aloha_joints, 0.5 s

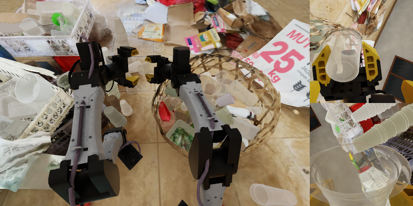R joints 51 133 118 -12 -44 97, 303 339 419, -14 94 -32, -40 -35 -85, 58. L joints 55 49 50 -37 51 -78, 239 339 474, 93 -2 -37, 36 28 89, 89. Camera 0 0 860, 37 36 -86, 70 -72 0
[0.957, 0.849, 0.866, -0.647, 0.886, -1.357, 0.95, 0.888, 2.321, 2.067, -0.216, -0.765, 1.687, 0.62]

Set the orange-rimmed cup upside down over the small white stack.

[0.863, 0.896, 0.794, -0.535, 0.775, -1.439, 0.96, 0.888, 2.322, 2.068, -0.216, -0.767, 1.687, 0.57]
